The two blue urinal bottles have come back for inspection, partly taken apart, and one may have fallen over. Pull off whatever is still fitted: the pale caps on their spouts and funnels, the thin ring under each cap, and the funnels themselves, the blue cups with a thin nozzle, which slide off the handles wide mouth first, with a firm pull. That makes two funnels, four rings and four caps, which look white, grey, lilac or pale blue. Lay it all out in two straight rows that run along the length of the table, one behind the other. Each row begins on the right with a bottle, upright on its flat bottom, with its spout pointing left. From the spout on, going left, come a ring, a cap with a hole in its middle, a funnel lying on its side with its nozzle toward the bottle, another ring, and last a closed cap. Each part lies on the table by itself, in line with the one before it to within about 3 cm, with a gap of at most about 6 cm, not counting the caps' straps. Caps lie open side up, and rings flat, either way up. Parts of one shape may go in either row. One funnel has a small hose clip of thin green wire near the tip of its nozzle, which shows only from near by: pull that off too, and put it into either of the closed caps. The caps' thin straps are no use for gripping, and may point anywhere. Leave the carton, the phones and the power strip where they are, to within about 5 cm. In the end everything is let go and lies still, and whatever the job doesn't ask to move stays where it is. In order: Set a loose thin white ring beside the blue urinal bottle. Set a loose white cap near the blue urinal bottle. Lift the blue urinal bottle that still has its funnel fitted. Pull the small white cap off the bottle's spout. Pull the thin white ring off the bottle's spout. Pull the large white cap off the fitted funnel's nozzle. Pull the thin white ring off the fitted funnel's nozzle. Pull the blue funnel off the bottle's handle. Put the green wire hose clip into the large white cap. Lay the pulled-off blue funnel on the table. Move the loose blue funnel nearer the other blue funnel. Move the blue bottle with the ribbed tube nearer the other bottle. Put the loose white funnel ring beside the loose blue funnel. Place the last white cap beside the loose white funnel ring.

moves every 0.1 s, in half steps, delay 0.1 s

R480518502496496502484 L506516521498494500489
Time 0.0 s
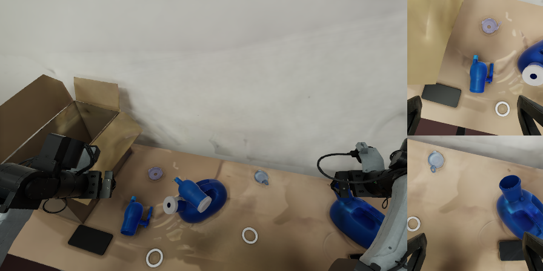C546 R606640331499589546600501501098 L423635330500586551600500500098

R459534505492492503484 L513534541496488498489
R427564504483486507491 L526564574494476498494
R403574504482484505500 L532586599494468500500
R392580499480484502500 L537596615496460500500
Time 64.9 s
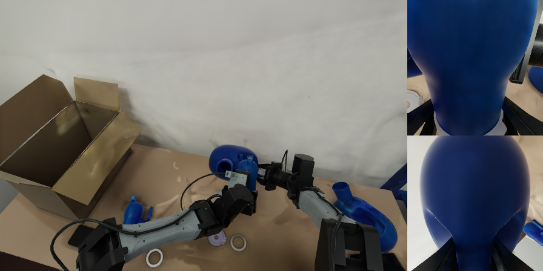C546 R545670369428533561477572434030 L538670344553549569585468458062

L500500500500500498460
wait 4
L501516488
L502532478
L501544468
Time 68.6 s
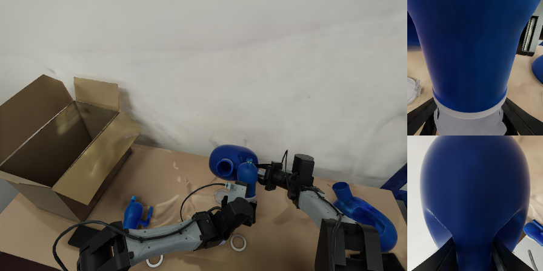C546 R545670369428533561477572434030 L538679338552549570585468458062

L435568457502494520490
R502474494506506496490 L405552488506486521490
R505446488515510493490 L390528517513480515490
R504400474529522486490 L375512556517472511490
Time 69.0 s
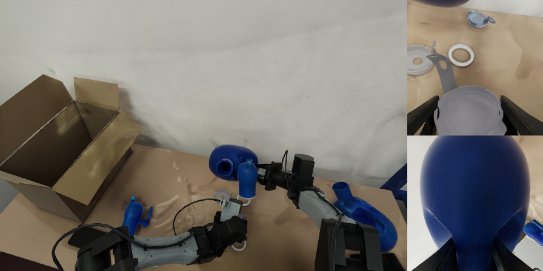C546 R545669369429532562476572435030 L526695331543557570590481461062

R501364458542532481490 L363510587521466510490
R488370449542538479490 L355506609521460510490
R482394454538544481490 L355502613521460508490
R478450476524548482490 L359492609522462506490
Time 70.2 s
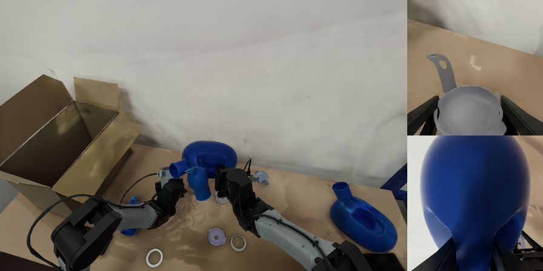C546 R510667367476534591491592463030 L458698378487542590598493517062

R531436567550566508490 L368514542493478513490
R543424541543552511490 L408528523491486511490
R542432523533538509490 L437540511489494509490
R535450509522526506490 L470562504489500507490
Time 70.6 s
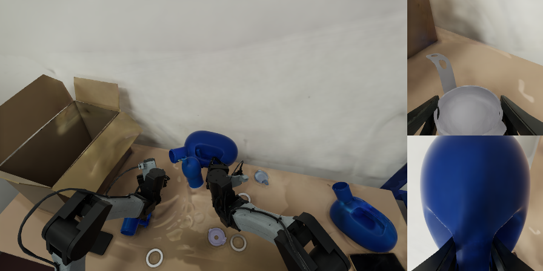C546 R510664375495518598483597481030 L440699384474542587595497530062

R528466504514520503490 L488580499492504505490
R524476502510516501490 L496574496494504504490
R522480502508514501490 L494560496496504502490
R518482501508512499490 L494532496
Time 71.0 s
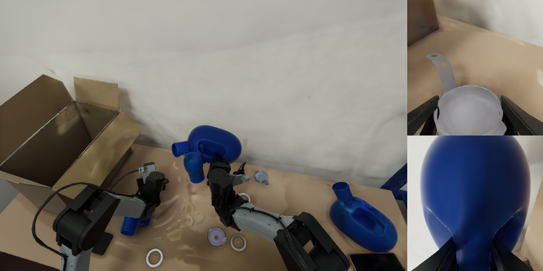C546 R512661375499515599481597485030 L439708384473544586596500530062

R512488501504508498490 L494518496
R508492501 L492516493496502502514
L493520491494502504514
L491522491494502504513
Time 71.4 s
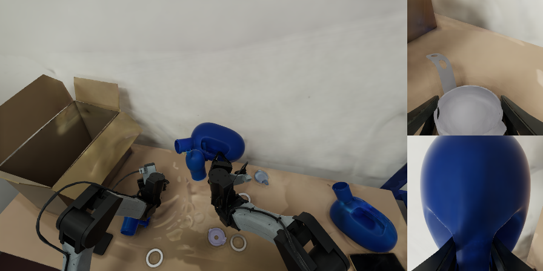C546 R514659376504512599481598489030 L440708385474543587596498529068

L491522491494502504500
L491520491494502504500
L492518493
L496508496
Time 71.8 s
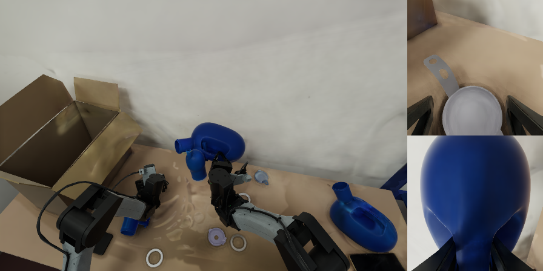C546 R514659376504512599481598489030 L439710384474544586596500528075

hold
hold
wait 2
R469500508502492502490 L503476490
R441498515504488502490 L506450480
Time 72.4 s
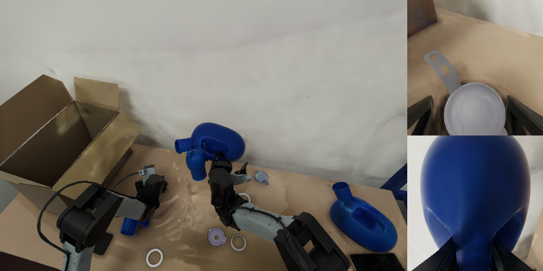C546 R514659376504512599481598489030 L439711384474545586596501528075

R418496522504484502490 L508418473508500497500
R406504521504484500490 L510382475517500493500
R445526510496492498490 L512352471533502489513
R484544501490502495490 L511342467541504485513
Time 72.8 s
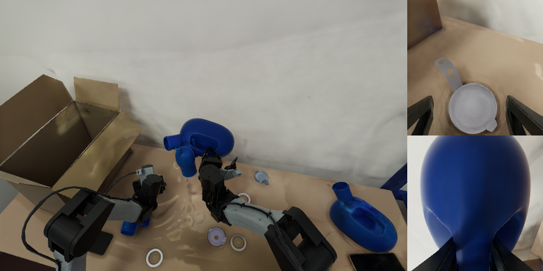C546 R501657379496509600480598490030 L439700379477542588596498526080

R506564496486502495490 L516338449549512484507
R508582497486502497490 L525328440556518480500
R508578497486502497490 L546336421556532480500
R508572497488502497490 L565342411556542482500
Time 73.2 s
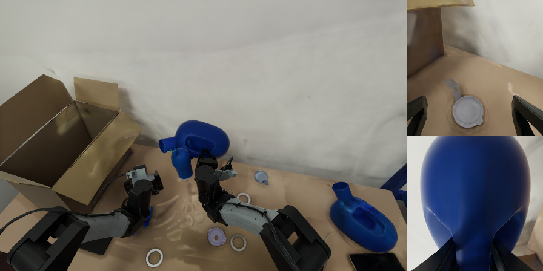C546 R500660378496511599481598488030 L440683370484527595597489519087

R508550497492502499490 L586374402547554486500
R508538497494502500490 L598402397541562491500
R508536497494502500490 L608440402528568496500
R508536497494500500490 L614466407520570500500
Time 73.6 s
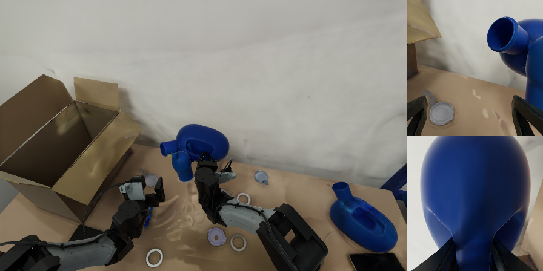C546 R500663378496514599482597486030 L454669352515508599598483487087

R506532498 L610492432512566501500
R506524500 L602510452506560500500
R504510502 L581528486500546498500
L569546509494536498500
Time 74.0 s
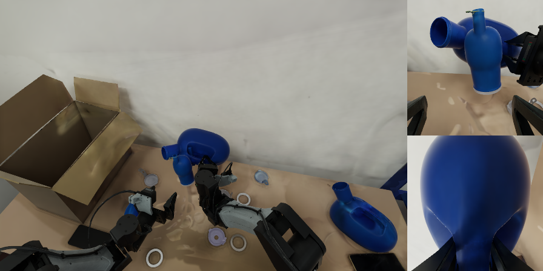C546 R501668378496517598483597483030 L468674345542509590590485459087

R500494502 L548540528494524496500
R498496500 L535516543499514488500
L523484534505508484500
L519468520509506485500
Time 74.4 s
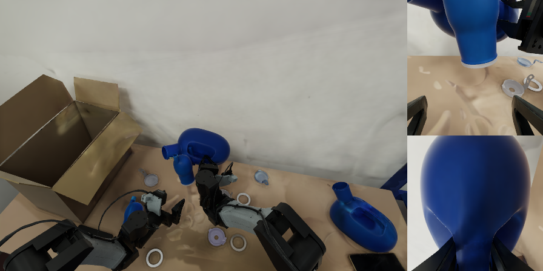C546 R501667378496516599482597484030 L472685348549518586587485454087

L515460507509506487500
L513460507509504487500
L511466507507504489500
L509466507507502489500
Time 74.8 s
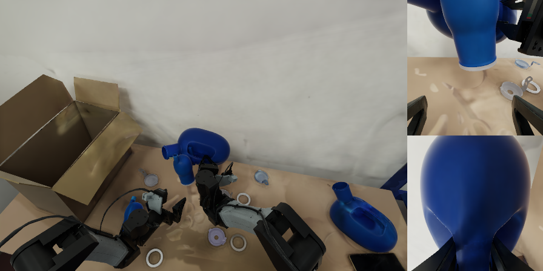C546 R501667378496516599482597484030 L473684349551515585586483452087

L508470507507502491500
L506478504504500494500
L502486502
L502492500
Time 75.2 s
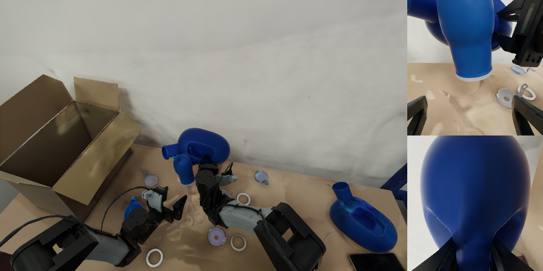C546 R501667378496516599482597484030 L474682350552512585585481451087

L500494500
L500494500
L500496500
hold
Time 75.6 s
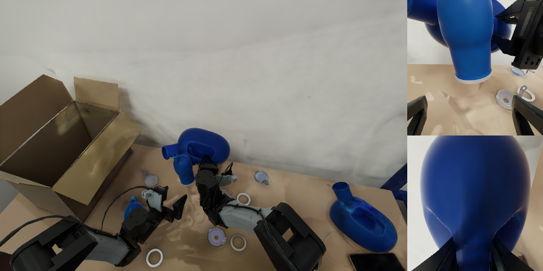C546 R501667378496516599482597484030 L474681350552511585585481451087

hold
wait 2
L515508517496502496500
L527514534493502489500
L540524549489502485500
